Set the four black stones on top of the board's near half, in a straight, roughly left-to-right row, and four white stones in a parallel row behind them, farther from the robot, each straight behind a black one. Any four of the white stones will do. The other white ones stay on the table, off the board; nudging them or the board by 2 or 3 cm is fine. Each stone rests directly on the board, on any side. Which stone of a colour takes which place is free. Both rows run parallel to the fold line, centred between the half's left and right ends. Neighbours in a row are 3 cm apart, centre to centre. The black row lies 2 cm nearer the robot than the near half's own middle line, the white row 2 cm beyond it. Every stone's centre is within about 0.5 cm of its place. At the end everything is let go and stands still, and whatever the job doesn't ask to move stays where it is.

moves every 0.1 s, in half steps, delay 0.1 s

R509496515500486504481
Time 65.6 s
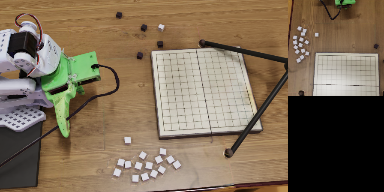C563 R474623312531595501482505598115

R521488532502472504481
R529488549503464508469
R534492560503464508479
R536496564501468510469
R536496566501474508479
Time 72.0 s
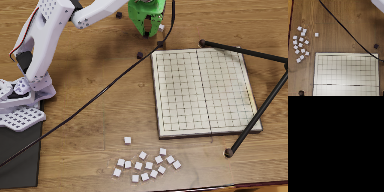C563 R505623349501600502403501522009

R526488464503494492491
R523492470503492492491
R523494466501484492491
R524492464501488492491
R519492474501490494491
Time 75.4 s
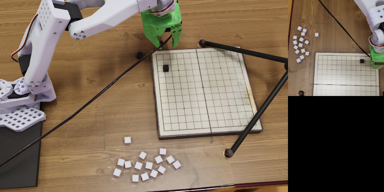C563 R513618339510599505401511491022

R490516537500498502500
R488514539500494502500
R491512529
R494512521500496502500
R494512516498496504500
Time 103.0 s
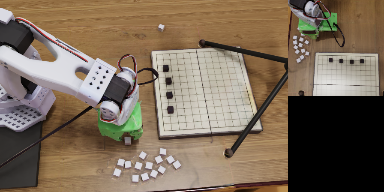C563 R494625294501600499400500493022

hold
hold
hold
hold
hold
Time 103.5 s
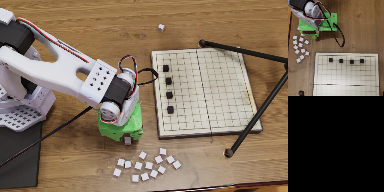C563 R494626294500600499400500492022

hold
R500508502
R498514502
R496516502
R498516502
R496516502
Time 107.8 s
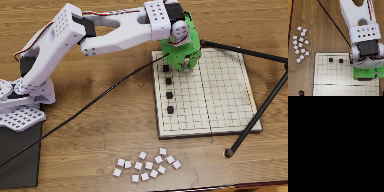C563 R524626331523597506403524493010

R499496506
R500498504
hold
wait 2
R500500500500500500514
R498500500500500500514
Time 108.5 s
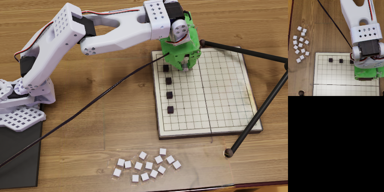C563 R524626331523597506403524493010

R498476500500500500511
R496452500
R495452514504510496500
R491462525510522497500
R480480544512524503500
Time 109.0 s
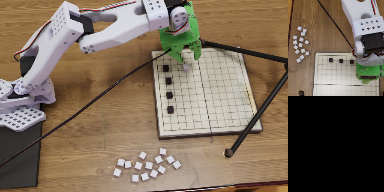C563 R523619333523597507403523500022

R474492558512524505500
R469504565511518507500
R467508565509516507500
R470512561509514507500
R482508536506506503500
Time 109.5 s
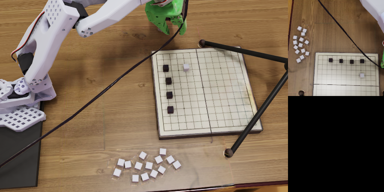C563 R517618346522597512404519522022

R487512529504508502500
R487514531506516505500
R485516533506512505500
R487514525504508502500
R492514517504510502500
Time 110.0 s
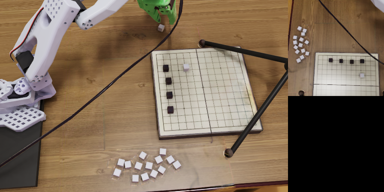C563 R513620356521597516407514534022

R493516513504514504500
R493516509501512506500
R493516507501510506500
R495512506500506504500
R498512502
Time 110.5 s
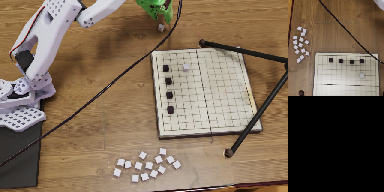C563 R511623359520597516411510545022

R498516500
R500514500
R500508498
hold
R498504500
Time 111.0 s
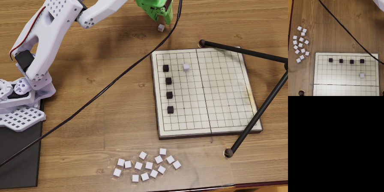C563 R512624360520597517411511545022

hold
R498506498
R500504498
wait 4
R498508500
R498512500
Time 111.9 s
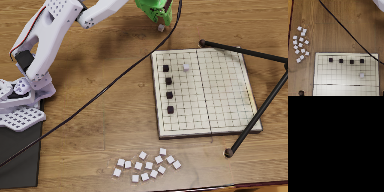C563 R511626359519597516411510545022

R500512500
R502512502
R500512500
R500510500
R500504500502500498477
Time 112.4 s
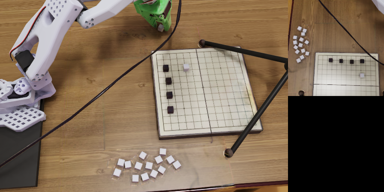C563 R511630359518597516411510545022

R502500502502500498478
R500498500500500500489
R500496500500500500491
R502496502502500498491
R502498502502500498491
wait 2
R500476500
R500450500
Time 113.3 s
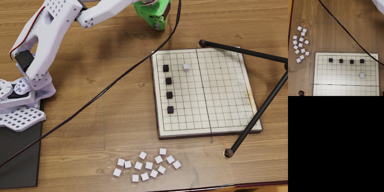C563 R511630359519597516411510545010

R507446493500490496491
R510456485497480492491
R516468461493478493491
R526470442490480495491
R529482431488484497491
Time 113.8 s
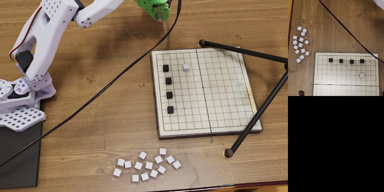C563 R512620357521597516406514532010

R529490431490488495491
R527490434493490493491
R527496434492488495491
R529500431490488495491
R527502432492490495491
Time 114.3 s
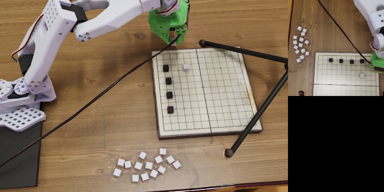C563 R519618338520598508403519514010

R516502461496496498491
R515506469496494498491
R515514465494488499491
R514516461494492499491
R511512471496494500491
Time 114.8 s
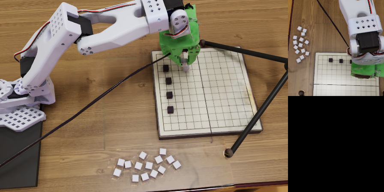C563 R523619328522597505403522504010

R506514479496492500491
R503518486496490500491
R503516488496490502491
R505512488496492500491
R503510490
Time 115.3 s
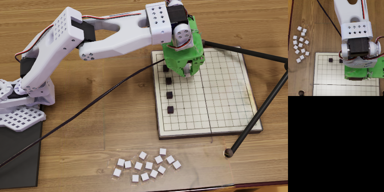C563 R524622325522597504403522495010

R501510494
R501516494
R501514494
R501508494
R501504494
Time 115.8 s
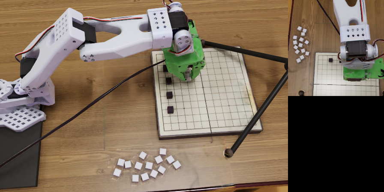C563 R525625324522597504403522494010

R503500494
R503500494
R500500496
R503500494
hold
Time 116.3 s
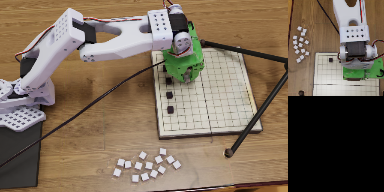C563 R525626324522598504403522494010

hold
hold
hold
R500498500500500500514
R500500500500500500514
R498476500500500500511
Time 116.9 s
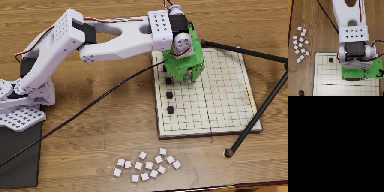C563 R525626324522598504403522494011

R496452500
R493452489500502500500
R490462477500506500500
R480478456497508508500
R474488441497508514500
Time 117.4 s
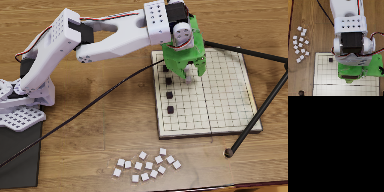C563 R524618322522597503403522496022

R470500435496510518500
R472502437497510514500
R470508437499508512500
R470508435499508510500
R474510437499508506500
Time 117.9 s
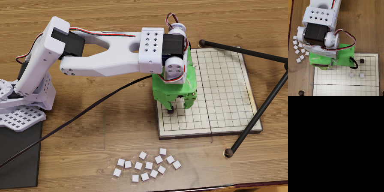C563 R516618304508600499400508502022

R485504464
R489506473500504504500
R487512471500504504500
R485514468501506506500
R488512477501504506500
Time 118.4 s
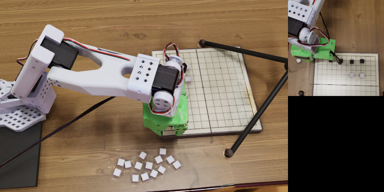C563 R512621294505600498400505506022

R491514485501504506500
R493516489501504506500
R495516491501504506500
R497514494501504506500
R498508496
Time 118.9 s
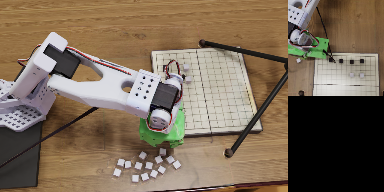C563 R510624290501600499400501509022

R496512500
R498514500
R498512500
R498508500
R496506502
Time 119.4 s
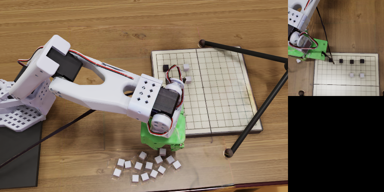C563 R511625289501600499401501510022

R496504502
hold
hold
hold
R498508500
R498516500
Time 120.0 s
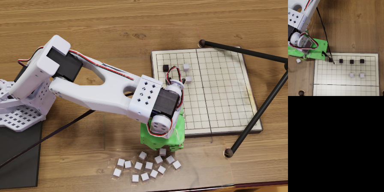C563 R510626289500600499401501510022

R498516502
R498516502
R498516502
R498516502
R498510502502500502477
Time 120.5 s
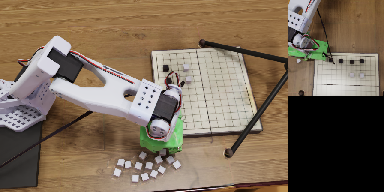C563 R510629289501600499401501510022

R498506502502500502477
R500504502500500502488
R500502500500500502491
R498504500500500502491
R498504502500500502491
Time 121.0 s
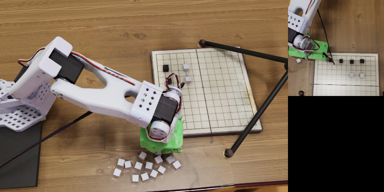C563 R510630289501600499401501510010

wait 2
R500478502
R500454500
R509450509497496492491
R518458522495492485491
R526468541496490483491
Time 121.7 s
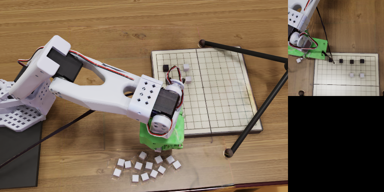C563 R510624290501600499400501509010

R532480559497488486491
R537488568499488486491
R542490566499490486491
R538494564501492486491
R520500540501494492491
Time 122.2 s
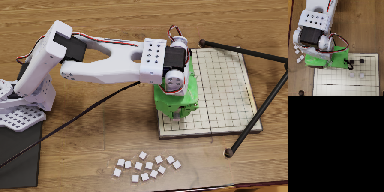C563 R518621304512599499401512501010

R517498534501494494491
R523498536501494492491
R520500540501492492491
R511502529501496494491
R510502525501496494491
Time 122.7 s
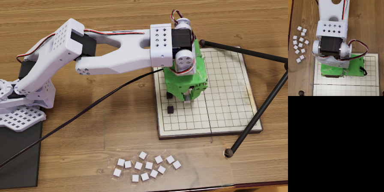C563 R523622312517599500402517496010

R510500521501494492491
R510504519501494492491
R508500517501496492491
R507498513501496494491
R503500508
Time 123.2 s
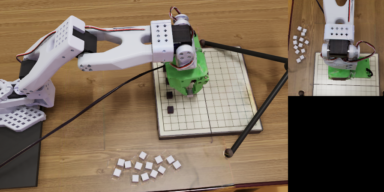C563 R525623316521598501402521493010

R503504506
R501508506
R501500506
R503494506
R504494504
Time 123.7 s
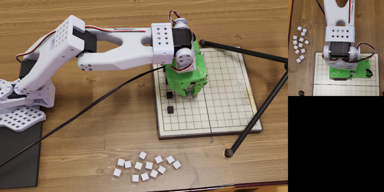C563 R525626316521598501402521493010

R503494506
R504492504
R504492504
R502496504
R502494502
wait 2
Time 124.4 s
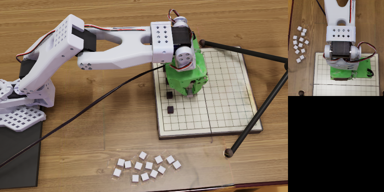C563 R525625317522598501403522492010

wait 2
R500500500500500500514
R500502500500500500514
R498476502500500500511
R496452502
R497452488496492496500
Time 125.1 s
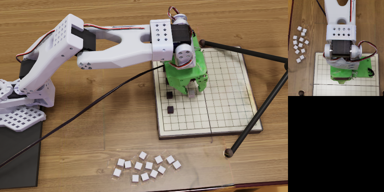C563 R525622317521598501403521492022

R495470473494484495500
R487486450489480505500
R485494432489482509500
R485504428491484511500
R483508430491482511500
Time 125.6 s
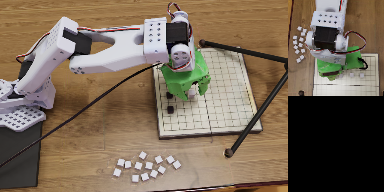C563 R523615308522598499406521474022

R481518426493484509500
R479520424493488509500
R481518430495492508500
R486520442495490506500
R488522455496488504500
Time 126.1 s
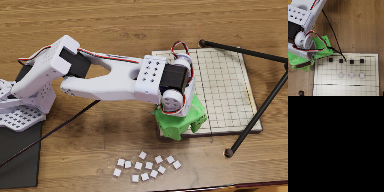C563 R519618293516599495409513460022

R492518461496492502500
R491516469498494504500
R490518477499492506500
R492518483499490506500
R493518485499490506500
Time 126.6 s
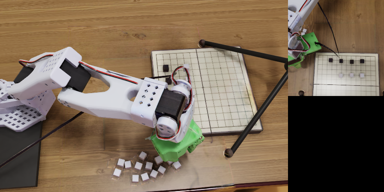C563 R517621285515599493414510449022

R495516485499490506500
R493514489501496506500
R493516493501500506500
R494518495
R495516493
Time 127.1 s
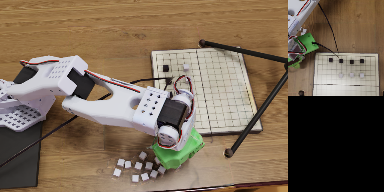C563 R518624284514599493417508445022

R495510493
R494508495
R494506495
R497504494
R497504494
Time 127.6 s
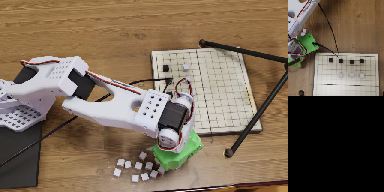C563 R517625284512599494417507445022

R496502496
R496504498
hold
hold
hold
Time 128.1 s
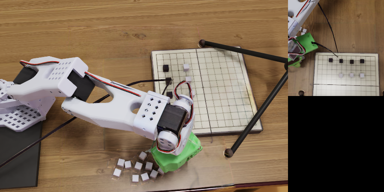C563 R517626283512599494417507445022

R500508500
R500514500
R498514500
R500510500
R502508498
R502510500
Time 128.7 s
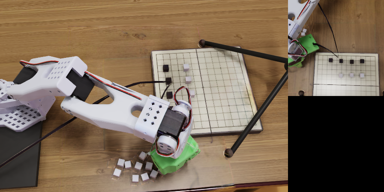C563 R516629283511599495417506445022

R500506500500500500477
R500502500500500500477
R500500500500502500488
R500498500500500500491
R500500500500500500491
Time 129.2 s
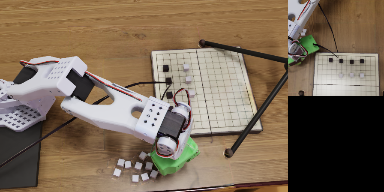C563 R516630283511599494417506445010

R500500500500500500491
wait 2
R500476500498500498491
R502450500499500494491
R507450511499512492491
R512460523503524490491
R516478546507526495491
R522488564507522493491
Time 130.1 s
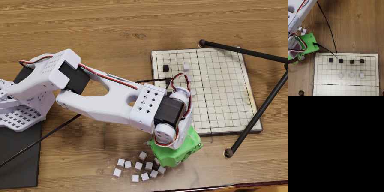C563 R518622285515599493411511456010

R523498573509522493491
R523500569509522493491
R514500542505510494491
R513502535504508496491
R514502540507514495491
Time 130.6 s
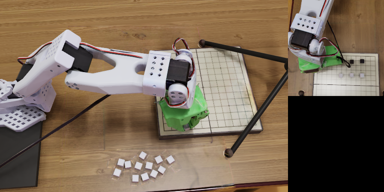C563 R522622298518598496405517475010

R516504542505508494491
R511504531504506498491
R508508525504510498491
R506510523504512498491
R504510520504510498491
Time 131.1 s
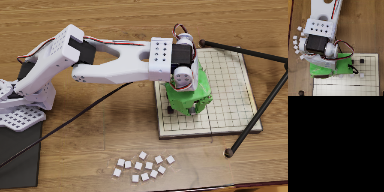C563 R525622305523597498403522486010

R506508521504508498491
R503506514
R501512508
R502514504
R500514504
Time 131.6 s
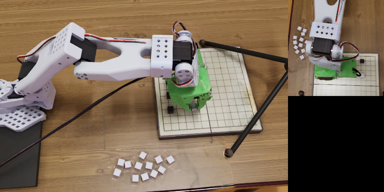C563 R526623308524597498403524492010

R497512506
R499506506
R500502504
R500502504
R501502506
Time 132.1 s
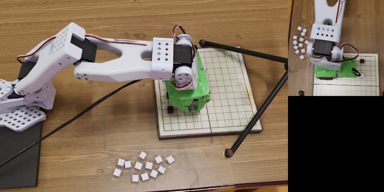C563 R526625308523597499403523492010

R501500506
R500502504
hold
hold
R498502502500500500514
R500500502500500500514
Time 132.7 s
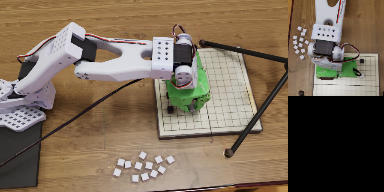C563 R526626308523597499403522492010

R498474500500500498511
R496450500
R499434530503500490500
R502428559506500480500
R501426574508494479500
